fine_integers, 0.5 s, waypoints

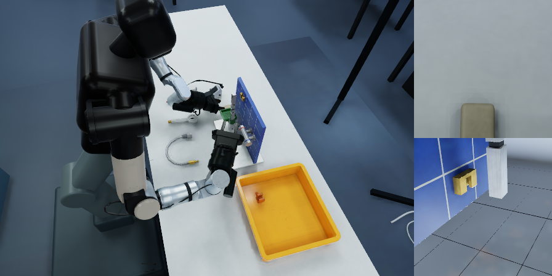R 354 -82 248, 48 86 14, -88 48 3, 36. L 409 217 35, 86 6 -51, 7 -100 1, 43. Camera 92 -727 1114, 15 57 -81, 97 -26 0
35449,-8173,24783,-7327,12989,8965,3618,40939,21708,3456,-27035,-1024,-15403,4299

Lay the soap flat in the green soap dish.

35449,-8162,24798,-7332,12971,8971,3650,44568,22008,1333,-26914,-598,-15712,0
